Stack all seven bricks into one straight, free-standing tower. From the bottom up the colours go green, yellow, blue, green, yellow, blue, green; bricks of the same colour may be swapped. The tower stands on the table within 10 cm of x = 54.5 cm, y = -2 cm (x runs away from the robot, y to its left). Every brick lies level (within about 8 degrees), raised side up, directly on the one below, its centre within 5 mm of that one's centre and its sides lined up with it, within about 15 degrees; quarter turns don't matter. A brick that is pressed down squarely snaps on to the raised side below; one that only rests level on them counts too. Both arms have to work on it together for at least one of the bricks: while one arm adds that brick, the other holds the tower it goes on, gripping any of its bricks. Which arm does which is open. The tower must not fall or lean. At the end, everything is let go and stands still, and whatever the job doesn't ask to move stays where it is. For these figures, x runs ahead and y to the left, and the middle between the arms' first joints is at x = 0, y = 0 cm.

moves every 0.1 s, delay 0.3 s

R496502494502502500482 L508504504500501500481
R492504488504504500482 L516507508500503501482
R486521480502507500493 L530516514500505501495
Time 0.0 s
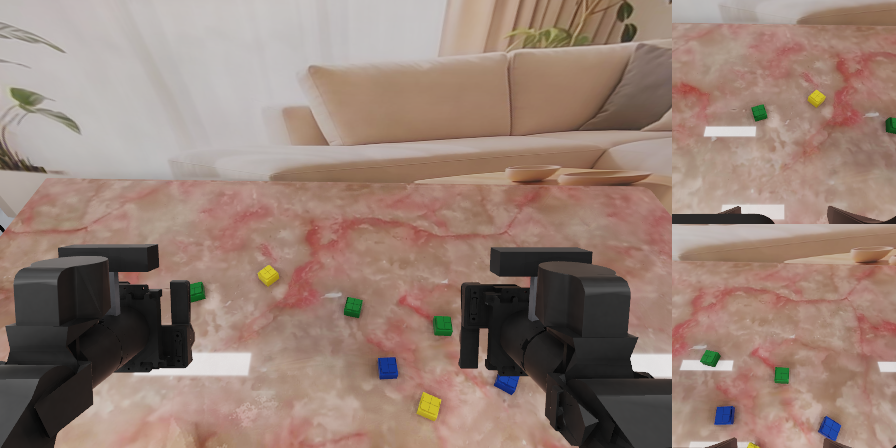C547 R552627314500564577600500500073 L443627314501567574600500499074

R481544475497510501508 L540526517498507501506
R479566472493515501500 L549537521495507500500
R479575470492518501500 L554545522493507501500
R481578470492521500500 L558542526495508501500
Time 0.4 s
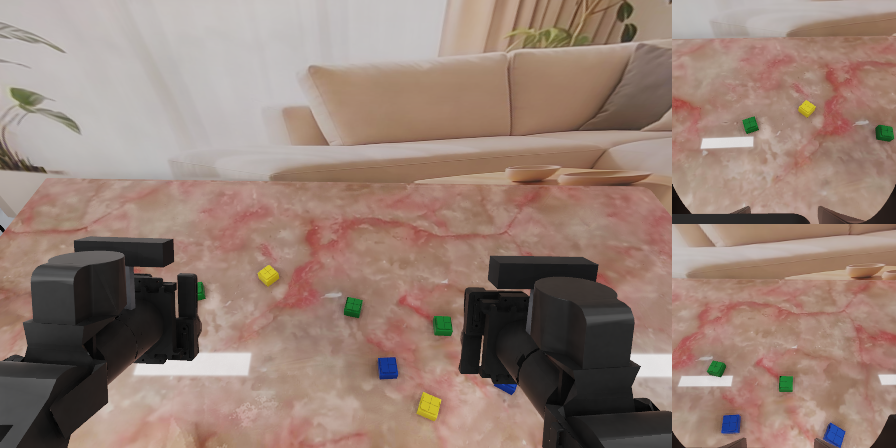C547 R548625311501557582600500498057 L449625318505563578600500494056

R484577472492522499500 L560534529498508500500
R495569483494522498500 L559530530499507500500
R504563493495520498500 L559529530499507500500
R511551497497517497500 L559533529499508501500
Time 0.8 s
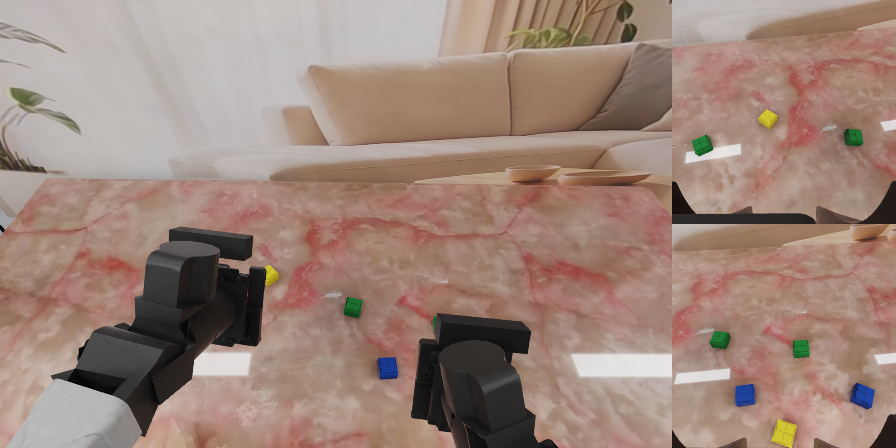C547 R537645303509562578599501488057 L469634328514563576598500482055

R511543494496513497500 L559538527498509501500
R509532492496509497500 L558540525497510502500
R507524490495505497500 L557539524497511502500
R505519490495503497500 L543539522498505501500
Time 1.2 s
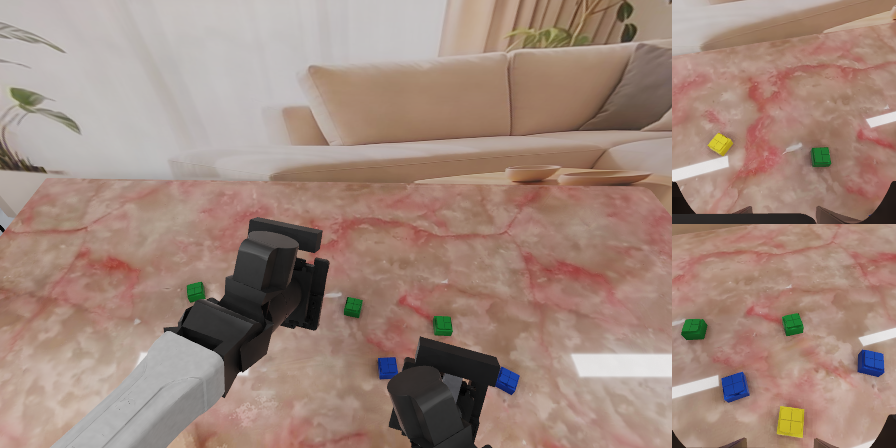C547 R535659303520563575596502472057 L487640337522561576596500472055

R504519490495501497500 L529540520498499501500
R504519490495500496500 L511547508495495503500
R504518490495500496500 L501553499493492504500
R504519489495500496500 L498542494494494503500
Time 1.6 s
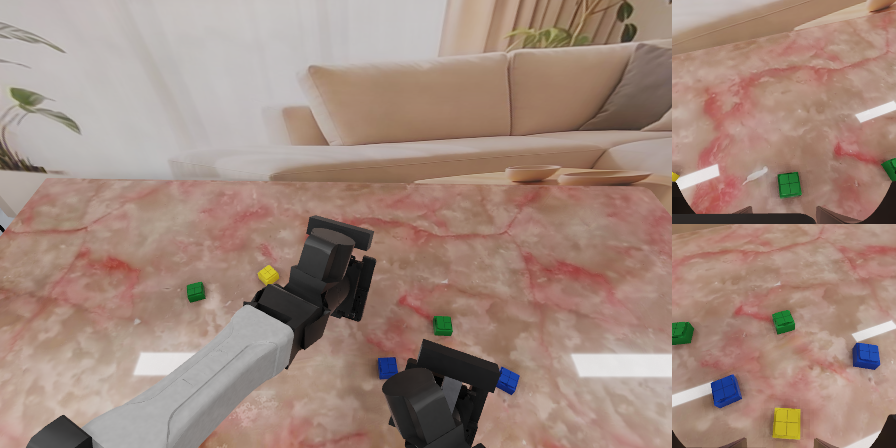C547 R536662303525562574594502466057 L505650347529561574593500464055

R504519489495500497500 L498533492495496503500
R504519489495500497500 L497529490495498503500
R504519489494500497500 L498529490494498503500
R504519489494500497500 L498529489494499504500
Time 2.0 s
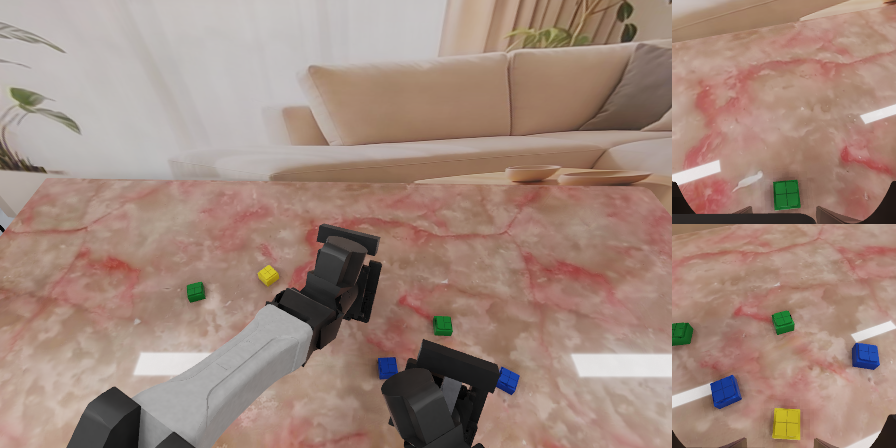C547 R536662303526562574594502465057 L507658350526562574595500467055

R504519489494500497500 L498529489494499504500
R504519489494500496500 L498529489494500504500
R504519489494499496500 L499529489494500504500
R504516490495499497500 L499529489494500504500
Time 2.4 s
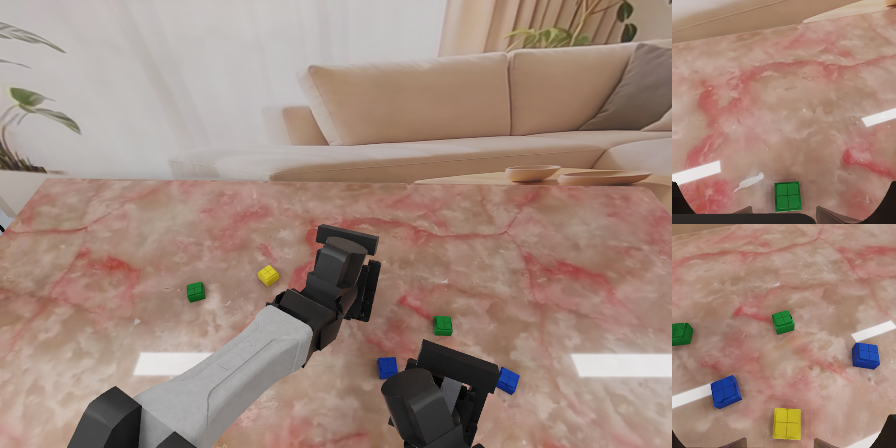C547 R536662303526562574594503465057 L507658351525561575595500469055

R504514491496500497500 L498529489494500504500
R503513492496500498500 L498529489494500504500
R503512492496500498500 L498529489494500504500
R503512492496499497500 L498529489494500504500
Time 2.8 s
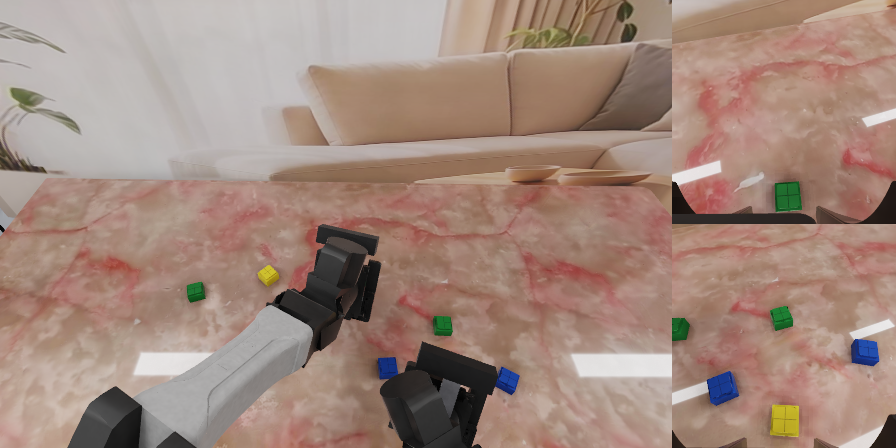C547 R537663303527563573594501465057 L507658351525561575595500469055

R503512492496499497500 L498529489494500504500
R503512492496500497500 L499525490494500503500
R503512492496500498500 L499517493496500502500
R503512493496500498500 L499507497
R503512493496499497500 L500502499
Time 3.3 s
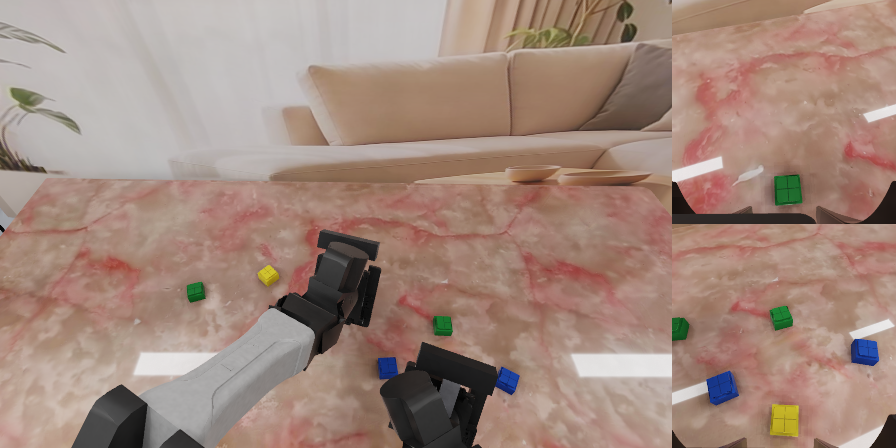C547 R537663303527563573594501465057 L507662349523564574595501469055

R503512493496499497500
R503512492496500498500
R503512493496500498500
R503512493496500498500
R503512493496499497500
R503512493496499497500
R503512492496500498500
R505508506498502498500 L505497510501497499500
R507504520499504499500 L510492520502495499500
R510520520497504498500 L514497529503494498500
R512532516496503498500 L517498533506494496500
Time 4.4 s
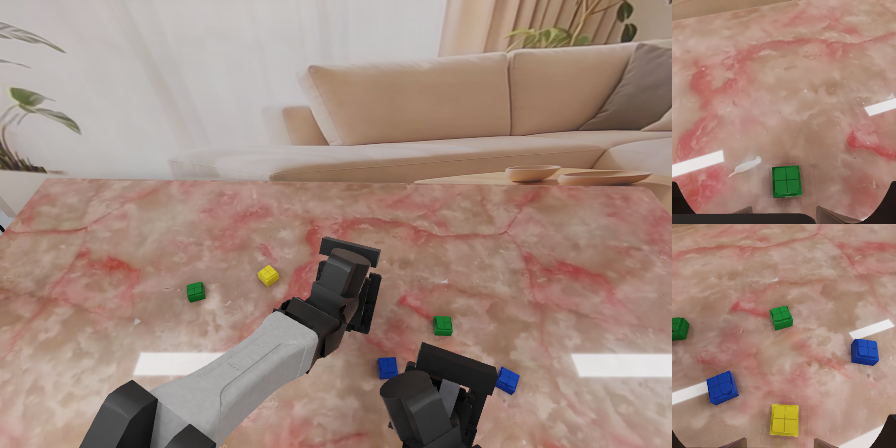C547 R537664303527563573594501465057 L507666348522566572595501469055

R509536506495500498500 L508511521504496497500
R509538497493499498500 L500524509501497500500
R506532491494499497493 L498520503499499500495
R504525490495500497493 L498514500499499500495
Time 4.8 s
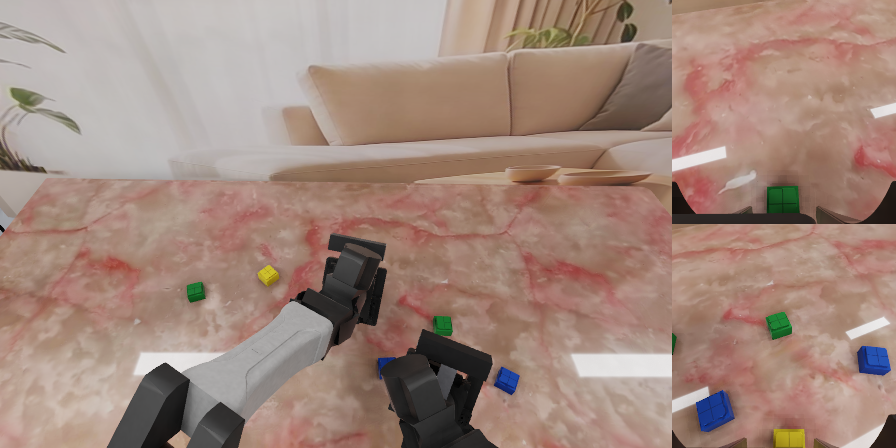C547 R538668310530562572592502460057 L510670354519566573597501474055

R503518490496500497500 L499507500
R504514491496500498500
R504513491496500498500 L499499502
R504513491496500498500 L499499502
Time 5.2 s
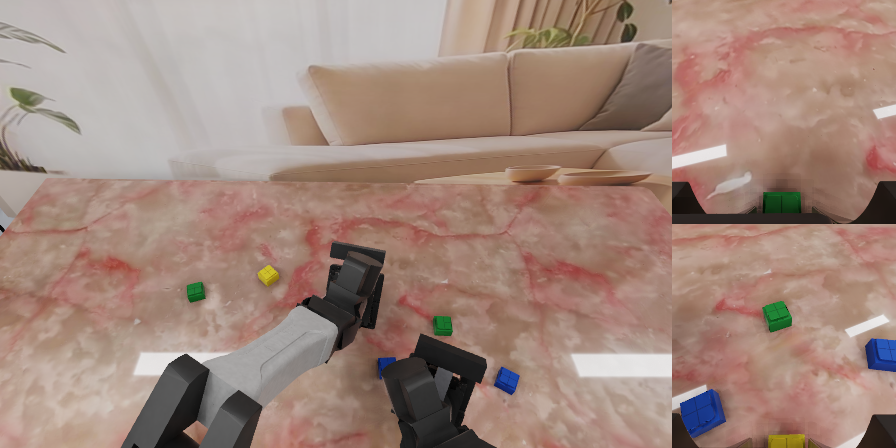C547 R539674311530563571592501460048 L510676355517567572597501476049

R504513492496500498500
R504513491496500498500 L499499502
R504513491496500498500
R504512491496500498500
R504512491496500498500
R504512492497500498500
R504512492496500498500
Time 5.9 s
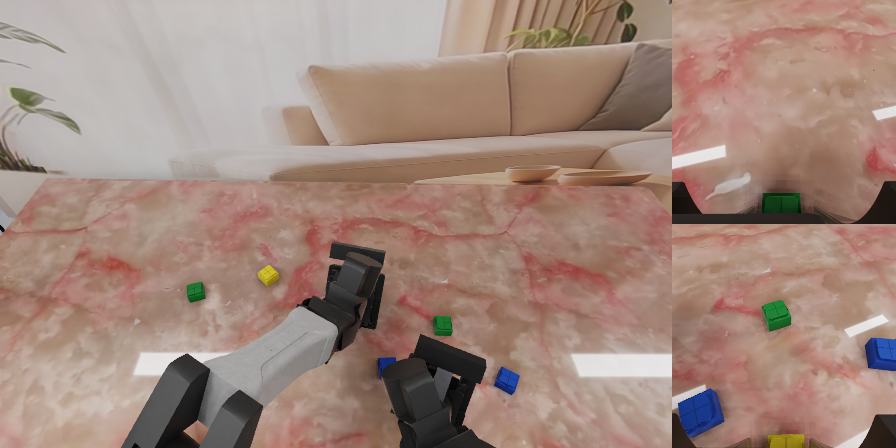C547 R539675311531563571592501460049 L510676355518566573597501476050

R504512491496500498500
R504512491496500498500
R504512491496500498500 L500500500500500500468
R504512491496500498500 L500500500500500500468
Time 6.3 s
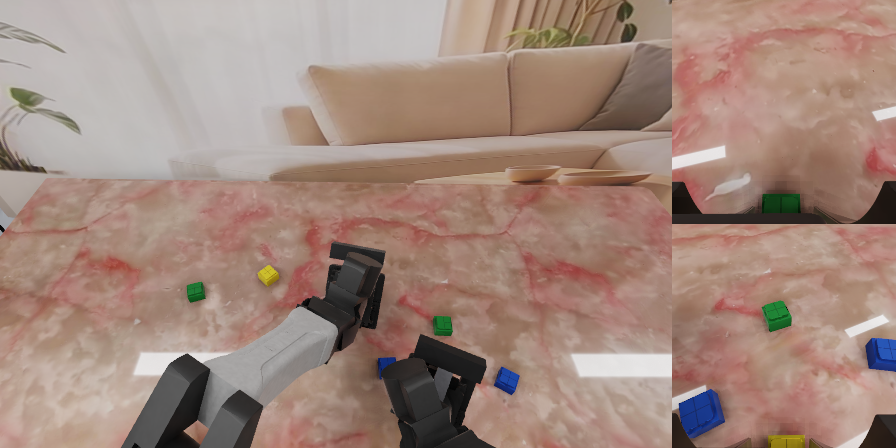C547 R539675311530563571592501460049 L510676355518566573597501476050

R504512491496500498500 L500500500500500500482
R504512491496500498500 L500500500500500500491
R503511492497500498500 L500500500500500500491
R502507495 L500500500500500500491
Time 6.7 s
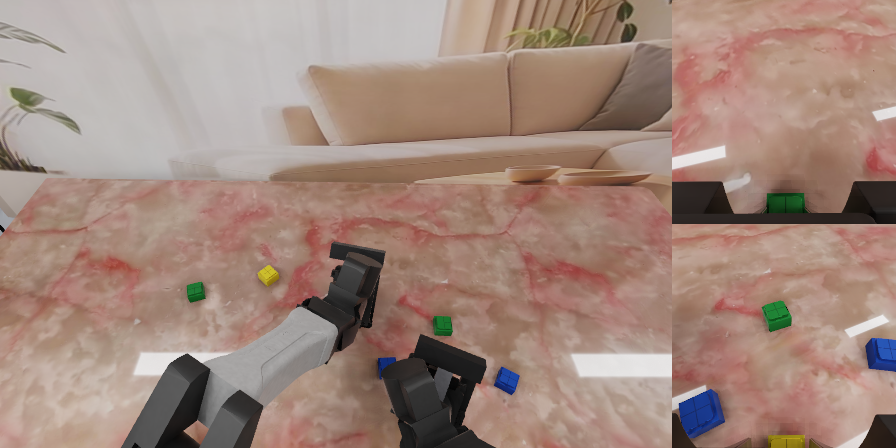C547 R539675311531563571592501460049 L510677355518566573597501476028

R501503498 L501474503503500499490
L503447505506500497490
L493434501505504498490
L484423500506507498490
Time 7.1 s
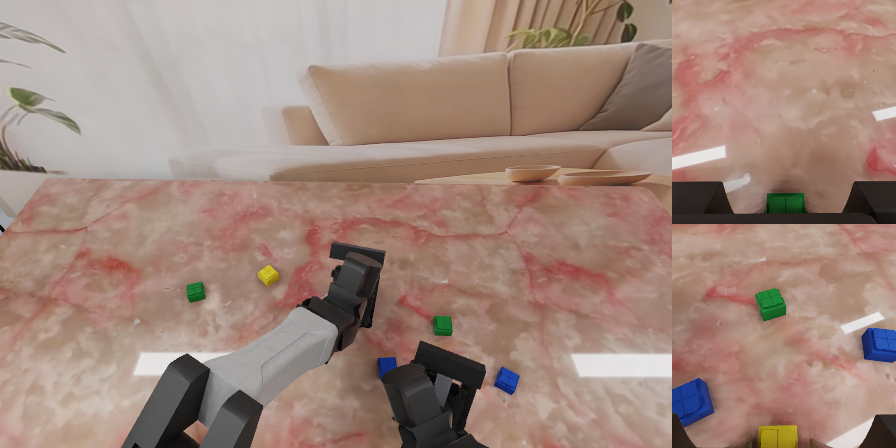C547 R540678308531565569592499460049 L510677355518566573597501476027

L478425505508518496490
L470435509509528496490
L465452511508535498490
L468466510507540500490
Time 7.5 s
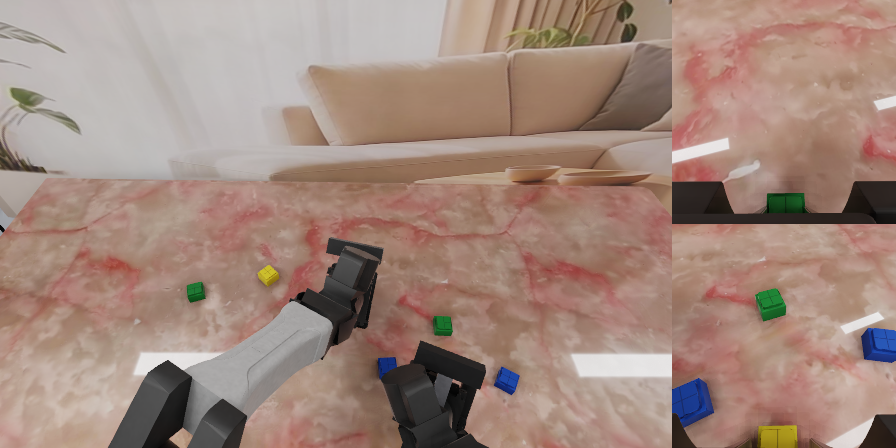C547 R540678308532565569592498460049 L508672352517570570597502474027

L482490508505539500490
L494504511506536499490
L509522506504527499490
L517542497500518500490
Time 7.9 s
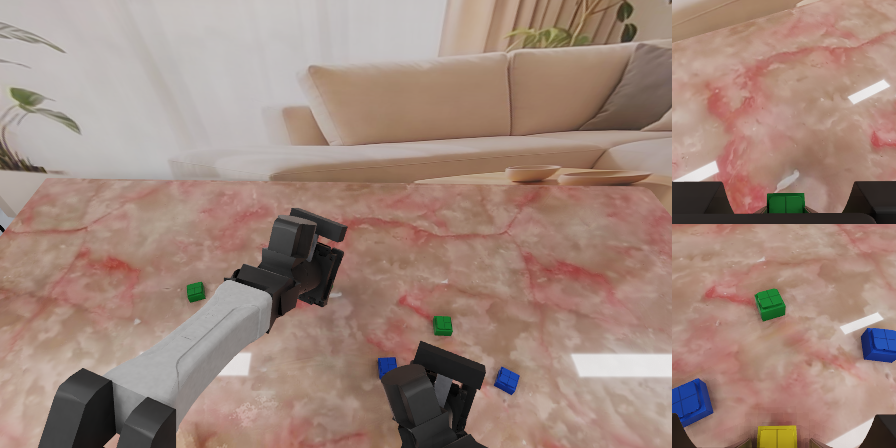C547 R540678308532565569591498460049 L493660357538566565586500450027

L514536494499510500490
L509526493499505501490
L508511496500504500490
L508500499502504500490
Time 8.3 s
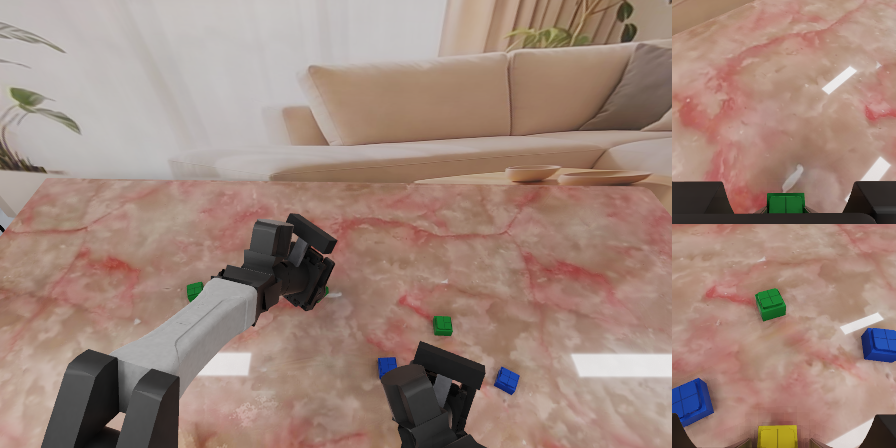C547 R540678308532565569592498460049 L492669359551565556574500432027

L507497499502504500490
L506498499501504500490
L506498498501504500490
L506498498501504500490
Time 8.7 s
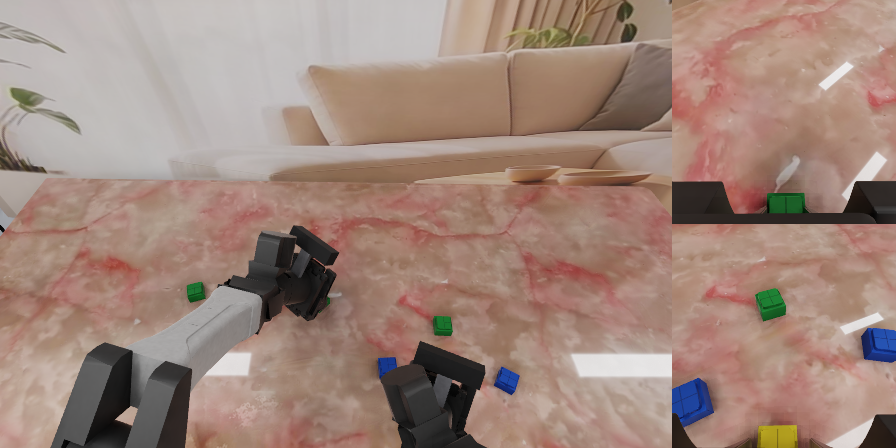C547 R540678308532565569592498460049 L493674358552566554573499432027

L506498498501503500490
L506498499501503500490
L506498498501503500490
L506498498501503500490
L506498499501503500490
L506498499501503500490
L506498498501503500490
R500500500500500500469 L506502499501503500490
R500500500500500500469 L506507498501503500490
R500500500500500500482 L506511498501503500490
R500500500500500500490 L505514496499503501490
R498478505503500501490 L505510496499503501523
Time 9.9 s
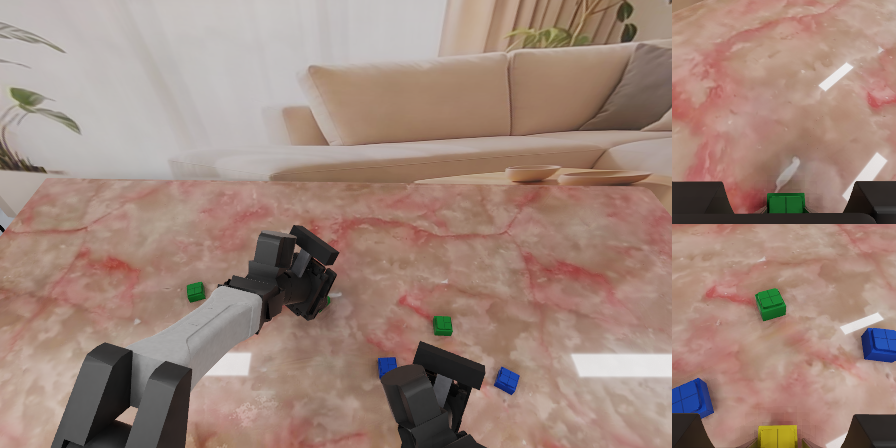C547 R540678308532565569592498460032 L493674358552565555573499431027

R496456510505500502490 L505503497500503501523
R493441515506495503490 L505502497500503501517
R488429526509490504490 L505501497500503501500
R478443538507479503490 L497485493502504500506
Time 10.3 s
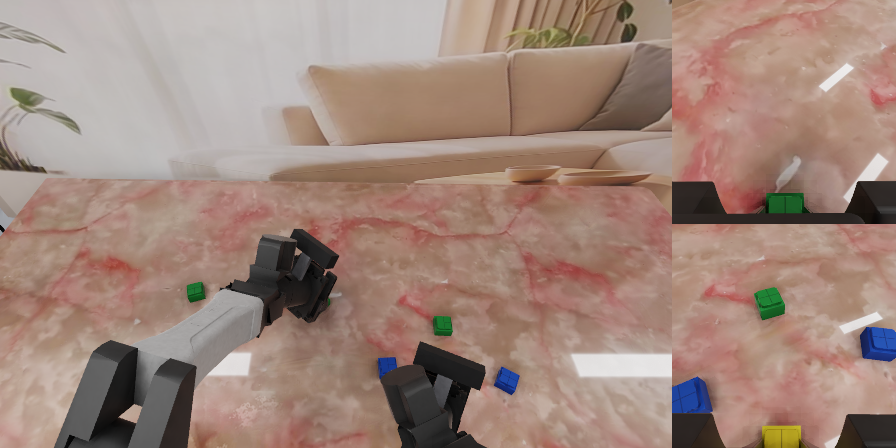C547 R540677307533566568591496460028 L493677358552565555573499431043

R470463544504469501490 L488469490503505500506
R467478545501463499490 L480457482504504500500
R465485542499459498490 L473445478505502499500
R463483542501457498490 L458438480507494499500
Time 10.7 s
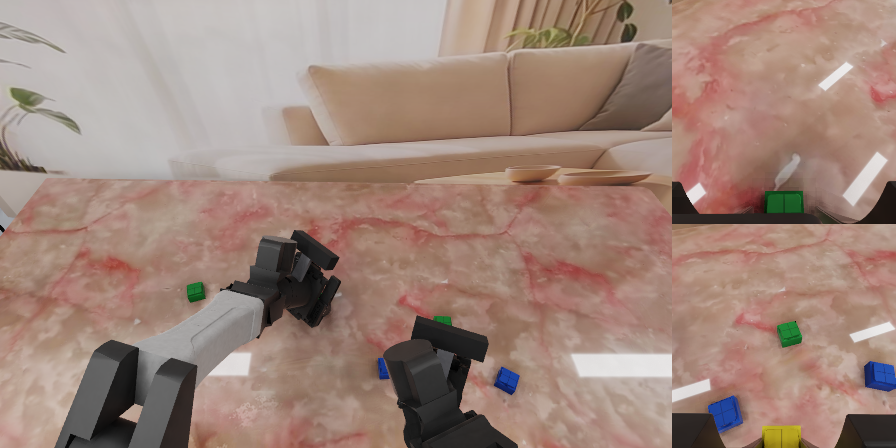C547 R537664312526564573594500467028 L493677358552566554572499431052

R462479545503456499490 L448435481507487499500
R461480544503456499490 L442439479506484499500
R462482542502456500490 L439445478505482500500
R462483541503456500490 L440452477504481500500
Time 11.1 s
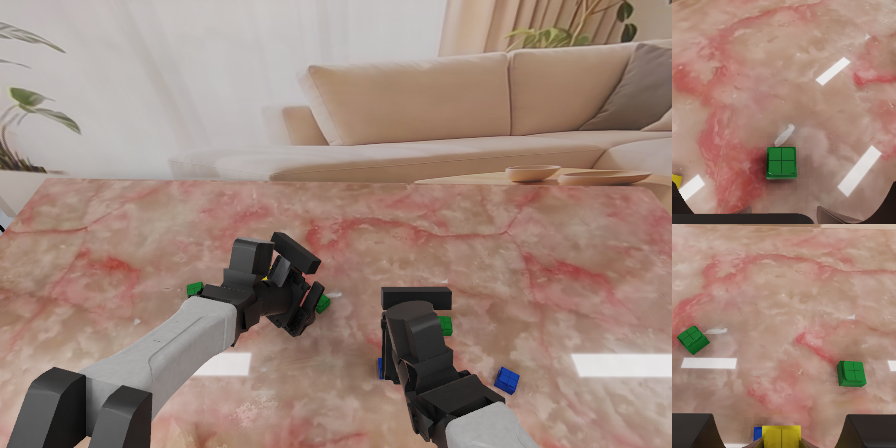C547 R526661326496565576600499506028 L483668348551568553573498432056

R462482542504456501490 L441456477504481500500
R462481542506458502490 L443462480505482500500
R463481542507460502490 L445467482505483501500
R466490537507474502490 L468489487502489501500
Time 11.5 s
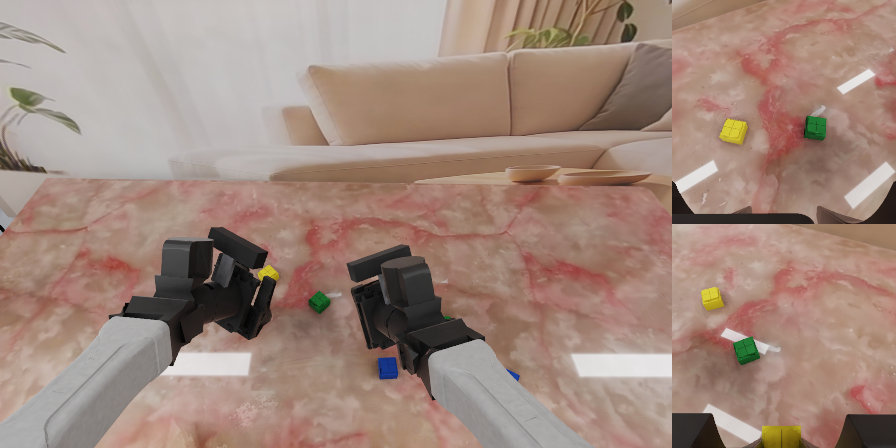C547 R514660338467567566589500545028 L464655340540567563585499447056

R467498533508487503490 L490508492500496501500
R480512517504496502490 L501510496
R488521504500500500490 L502503497
R495514500 L502497500
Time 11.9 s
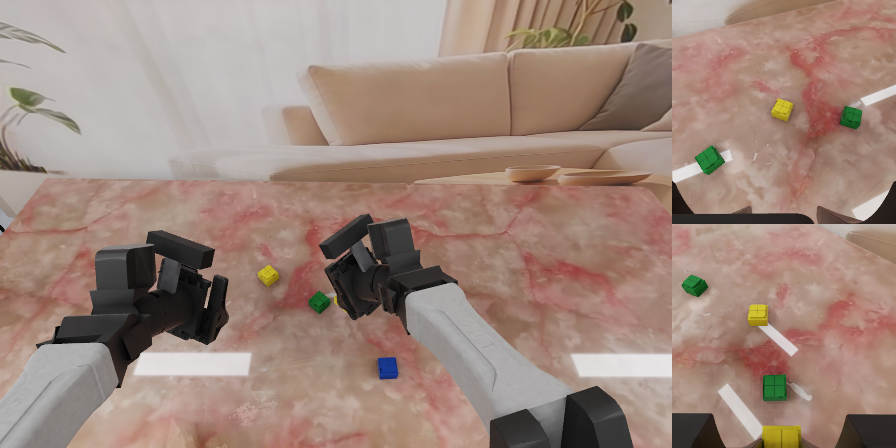C547 R503661350446566552570501571028 L449650336529565570592500461056

R501510499 L502496501
R502507500 L502496500
R502505500 L502496500
R502505500 L502496500
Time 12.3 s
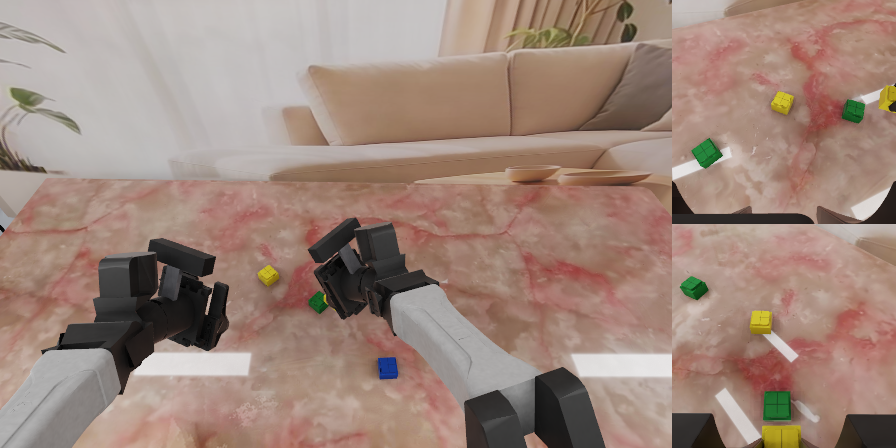C547 R498665352445565553569500573028 L449652335529566569592500461056

R502505500 L502496500
R501504500 L502496500
R501504500 L502496500
R501504500 L502496500
R501504500 L501496500
R501504500 L500496500
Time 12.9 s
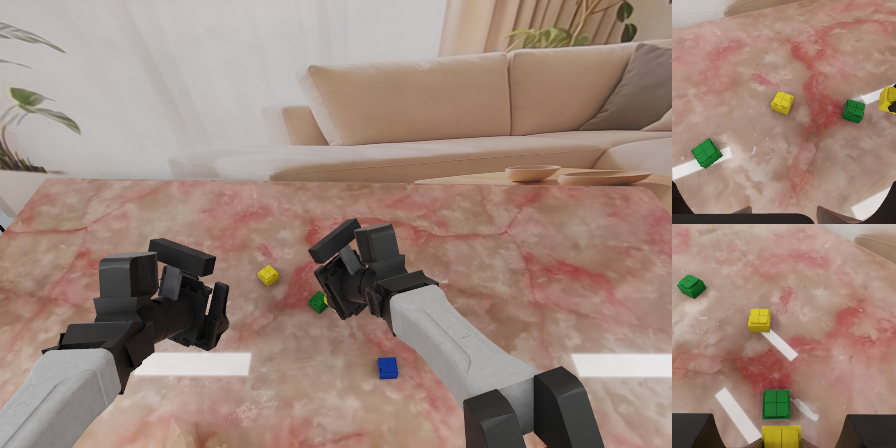C547 R499665352445565553569500572028 L449652335529566569592500461056

R501503500 L500496500
R501502500 L500496500
L500496500
L500496500
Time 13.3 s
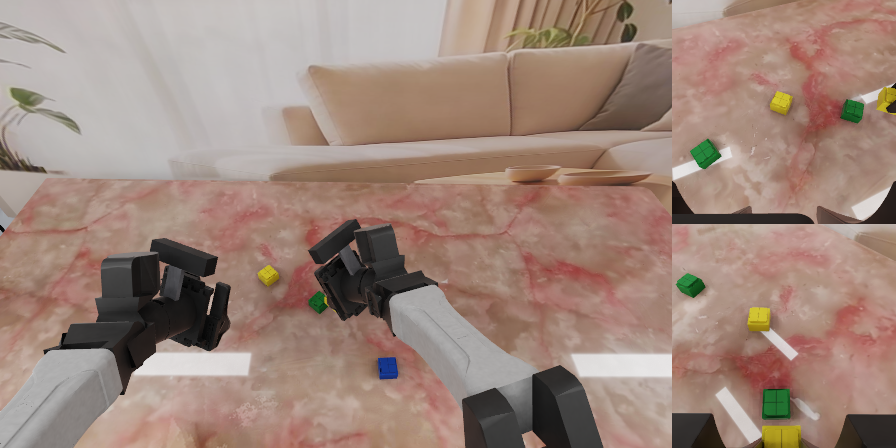C547 R499666352445565553569500572028 L450652335529566569592500461056

L500497500
R492491509501500501490 L500497500
R483481517502500501490 L500497500
R477480521503500502490 L500497500
R474478523506500502490 L500497500
R479483519506500503490 L500497500
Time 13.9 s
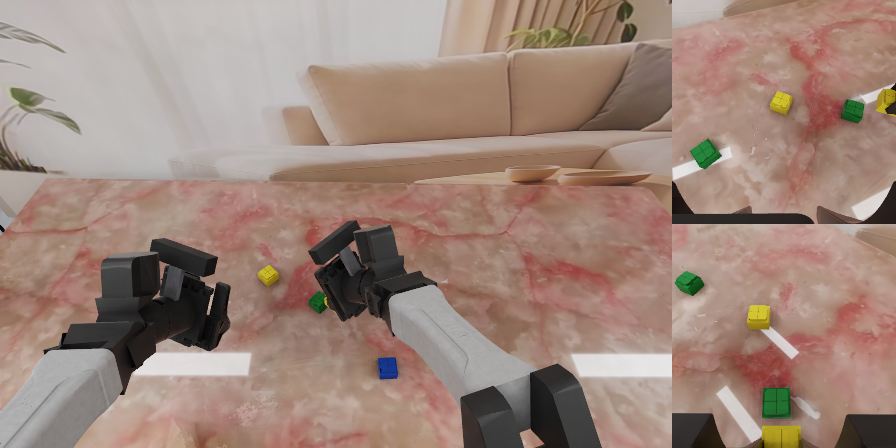C547 R498667353446566552570501572028 L450652335529566569592500461056

R484491518505500502490 L500497500
R491504510502500501490 L500497500
R495512504500500500490 L500497500
R497509502 L500497500
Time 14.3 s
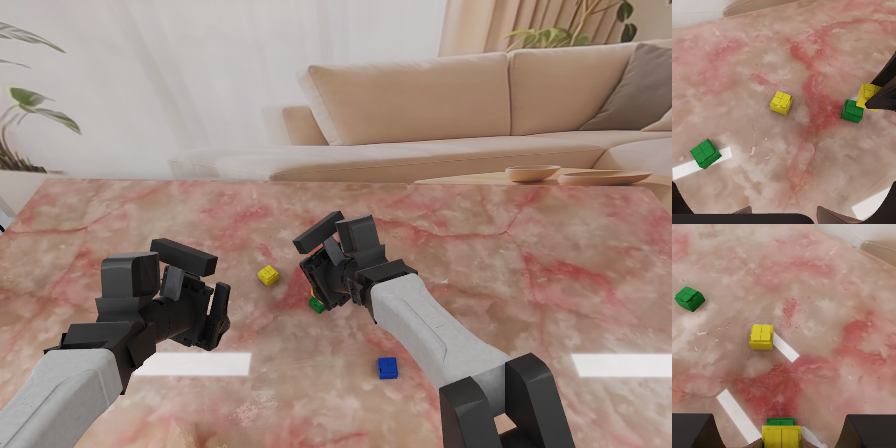C547 R492666357445565552569500572028 L450652335529566569592500461056

R497507500
R498505499
R498504498
R498502499
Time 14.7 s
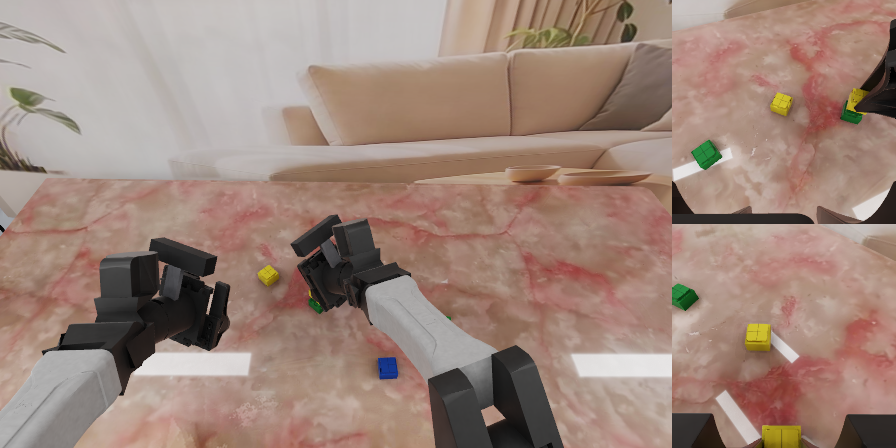C547 R491670359445565553569500572028 L450652335529566569592501461056

R498501499
R498500499
R498500499
R498501499
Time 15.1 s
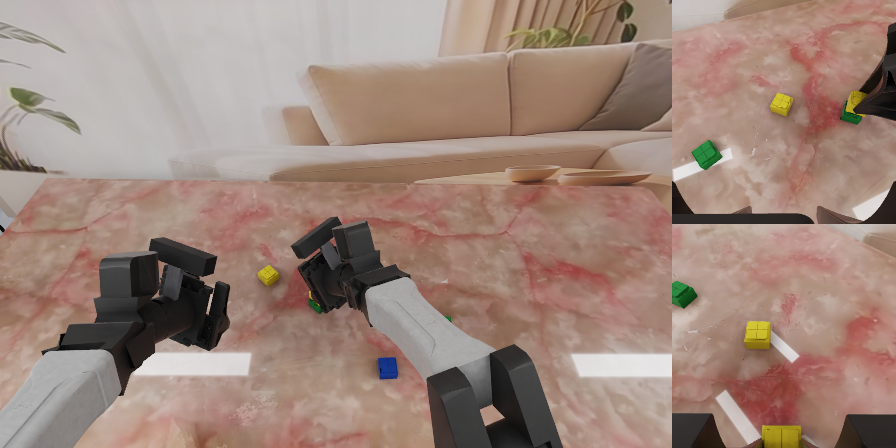C547 R491671359445565553569500572028 L450652335529566569592501461056

R498500499
R498500499
R498500499
R498500499
R498500499
R498500499
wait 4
R500505500
R500510499499500499490
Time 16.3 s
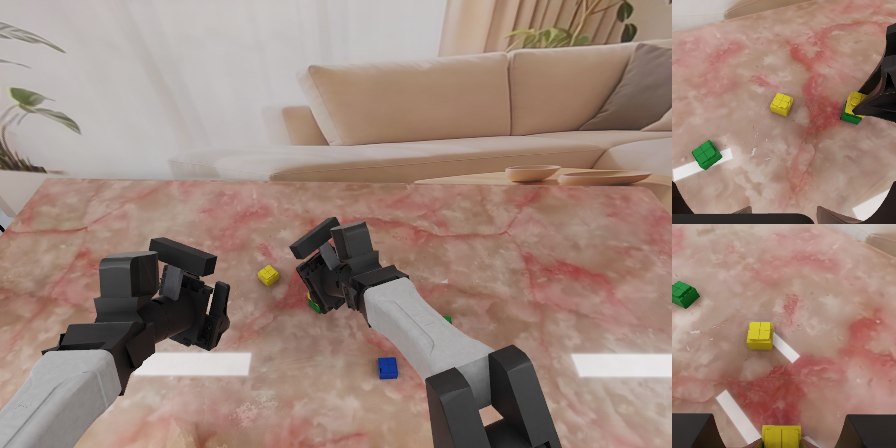C547 R490671358445565552569500572028 L450652335529566569592501461056

R502517496496500498490
R503522493494500497490
R506535486490500496490
R509551477485500494490
R511558473483500493490
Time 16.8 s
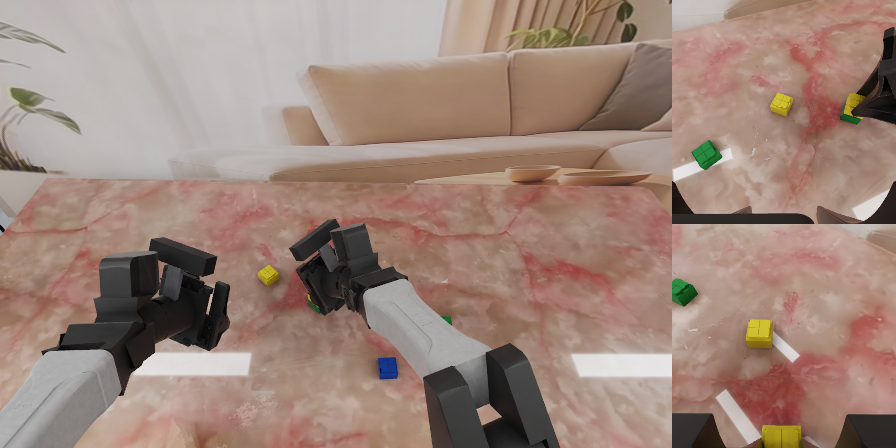C547 R490672358445565552569500572028 L450652335529566569592501461056

R512564469482500493490
R512563470482500493490
R512563470482500493490
R505530487492500497490
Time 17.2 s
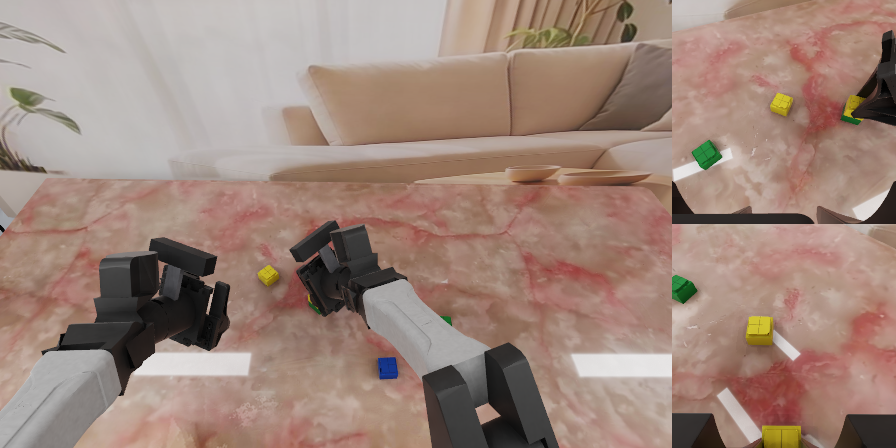C547 R490673358445566552569501572028 L450652335529566569592501461056

R499497504502500500490
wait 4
R500501500500500500522
R500501500500500500522
R500501500500500500517
hold
R499498500
R499498500
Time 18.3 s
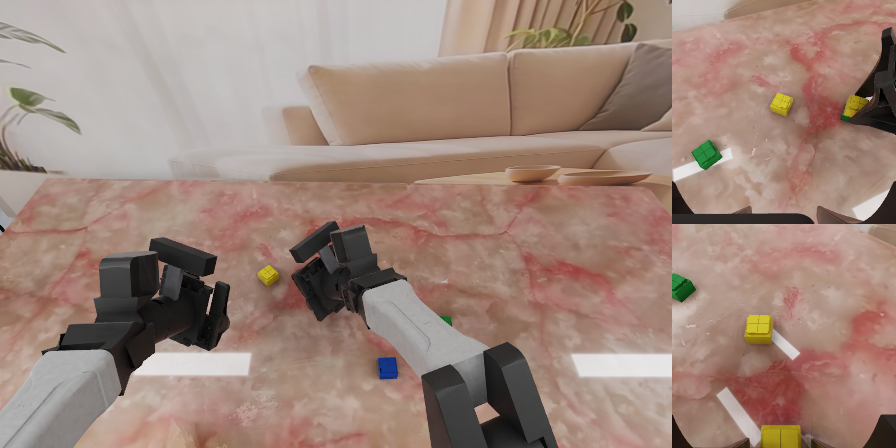C547 R490674358446566552569501572052 L450652335529566569592501461056

R499497500 L509498499501506500500
R499498500 L519496498501512500500
R509481496502499501505 L533492498502520499500
R518465492503499501505 L543488500504526500500
R529454483503500501500 L553487501506532500500
R535436482507502503500 L559493498505536500500
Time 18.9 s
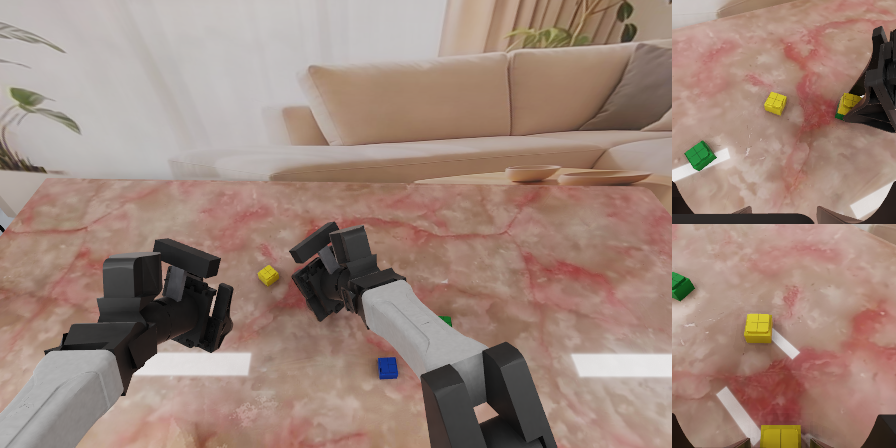C547 R490674358446566552569501572051 L452652333532567567590499457056

R554432486511512504500 L562503495503539500500
R569441486511522504500 L563510493502539500500
R579458483508528503500 L563512493502539500500
R583471479504531502500 L563510493502540500500
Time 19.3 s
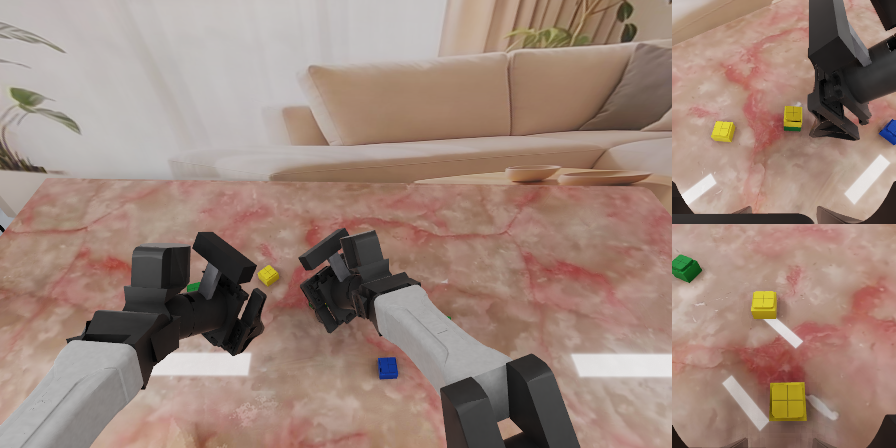C547 R497670350448569550571502571055 L469647331552564557573501432056

R582476478504532502500 L564508494503540499500
R581474478505532501500 L564508495505540498500
R579474481506532501500 L563510495505538497500
R577475482506531501500 L561511495505537497500
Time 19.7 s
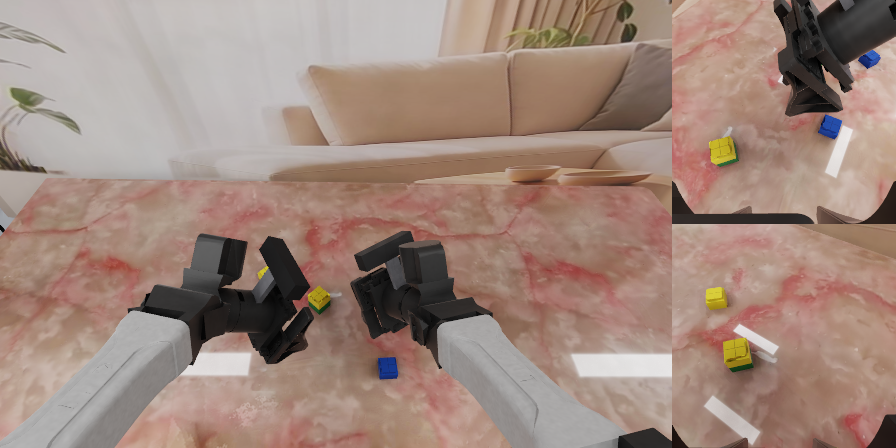C547 R521662343463567565587500550055 L488650327569565531542499409056

R560495492504527501500 L549524496503526499500
R544513500501523501500 L539536498502515500500
R520521503500516501500 L523542500500505501500
R506525501499511501500 L511544500497498502500
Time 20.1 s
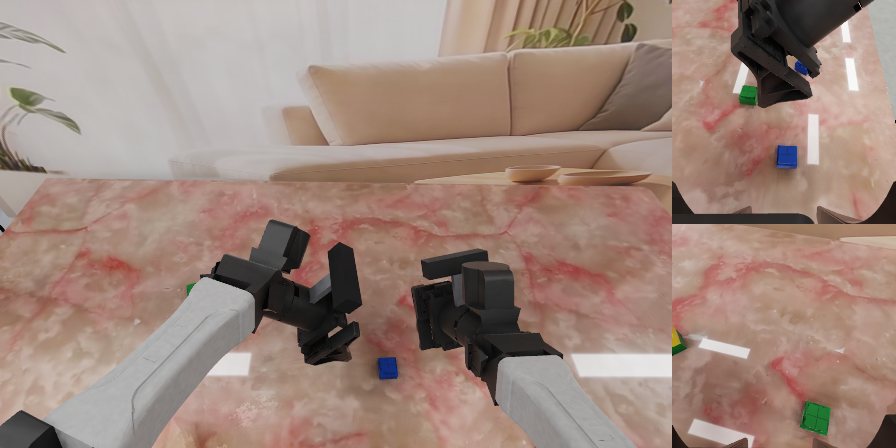C547 R545660337486566574598499520055 L508651323576565503505499400056

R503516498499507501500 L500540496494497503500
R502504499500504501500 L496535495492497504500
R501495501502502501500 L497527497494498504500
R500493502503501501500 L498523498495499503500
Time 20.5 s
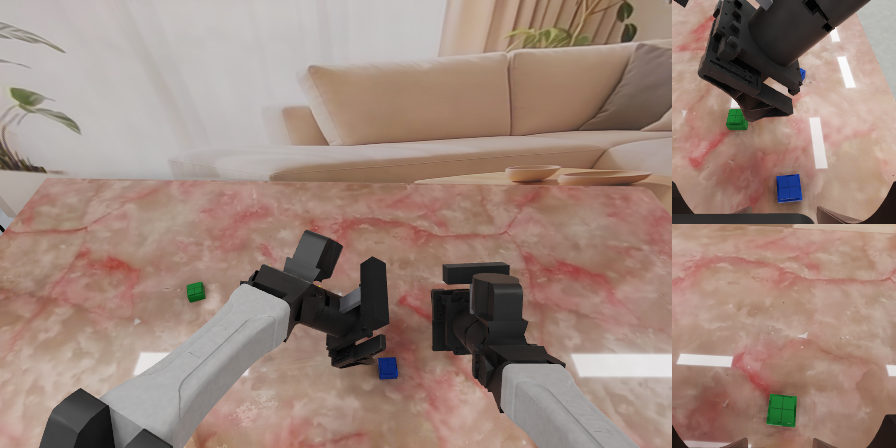C547 R551666338497566575600499505055 L517656324578562501497506400056

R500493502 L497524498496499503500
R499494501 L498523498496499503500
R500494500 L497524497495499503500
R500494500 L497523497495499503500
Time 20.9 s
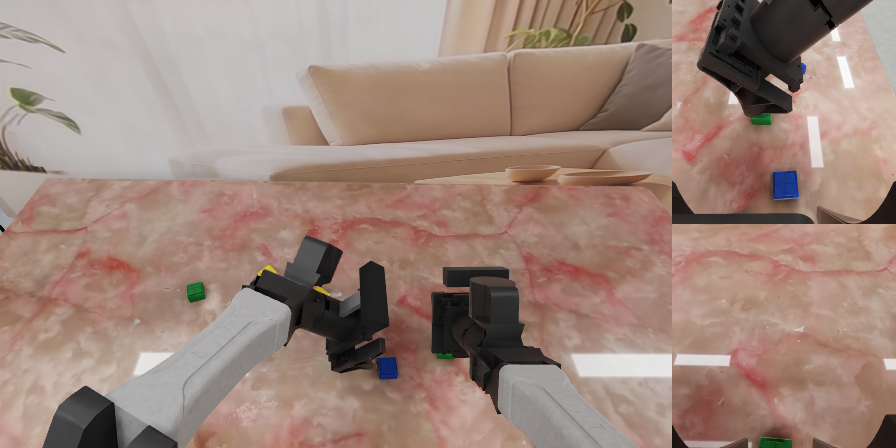C547 R552668337499567574600499502055 L517659323578563501499503400056

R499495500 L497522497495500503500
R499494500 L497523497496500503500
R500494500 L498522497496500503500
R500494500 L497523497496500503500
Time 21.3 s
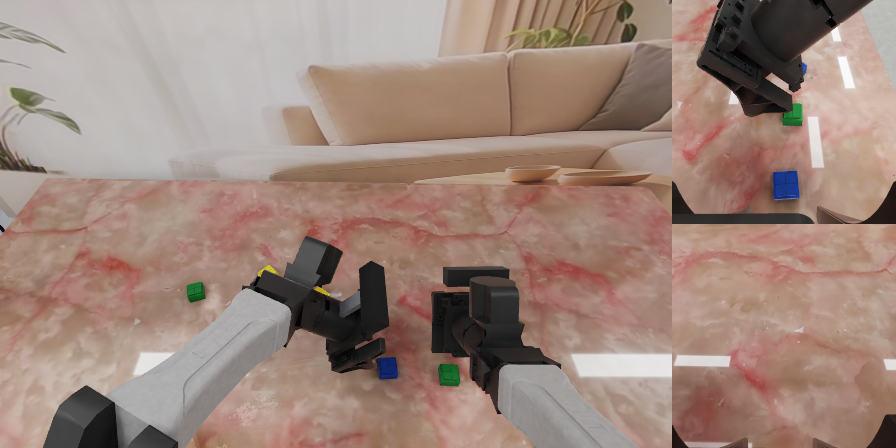C547 R552668337499567575600499501055 L517659323578563501499503400056

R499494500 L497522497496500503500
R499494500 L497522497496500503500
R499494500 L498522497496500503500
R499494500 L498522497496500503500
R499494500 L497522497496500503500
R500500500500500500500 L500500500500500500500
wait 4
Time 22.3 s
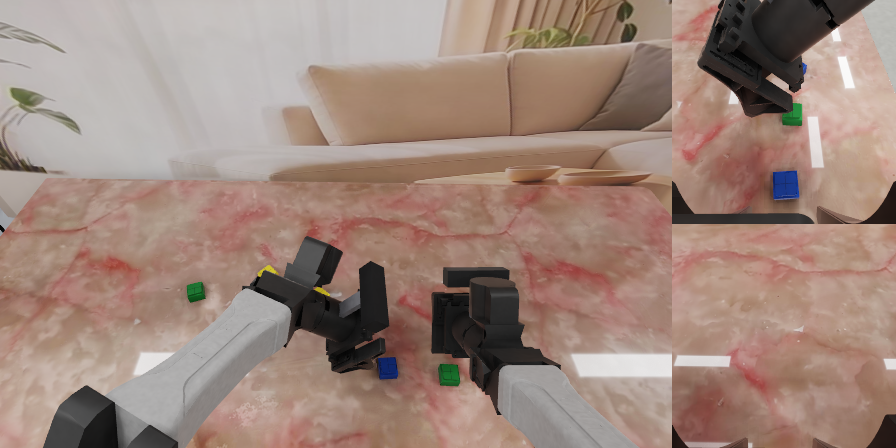C547 R552669337499567575600500501055 L517659323578563501499503400056

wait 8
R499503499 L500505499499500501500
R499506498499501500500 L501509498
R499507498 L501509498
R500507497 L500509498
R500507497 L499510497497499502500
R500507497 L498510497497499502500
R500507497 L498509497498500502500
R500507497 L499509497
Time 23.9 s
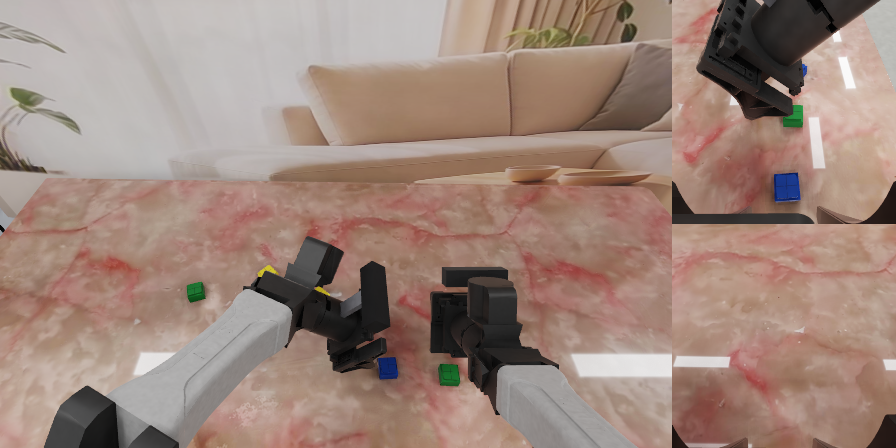C547 R552668337500566575600499501055 L517659323578563502499504400056

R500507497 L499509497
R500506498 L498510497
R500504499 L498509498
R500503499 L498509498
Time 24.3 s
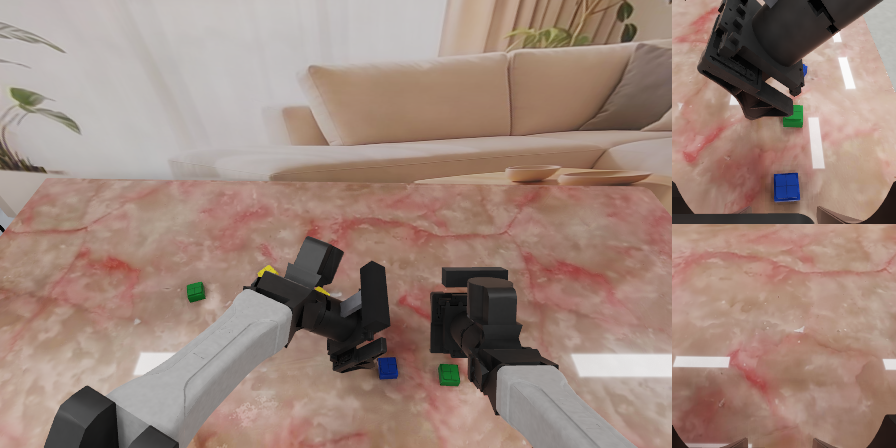C547 R552669337500567575600499501055 L517659323578563502499504400056

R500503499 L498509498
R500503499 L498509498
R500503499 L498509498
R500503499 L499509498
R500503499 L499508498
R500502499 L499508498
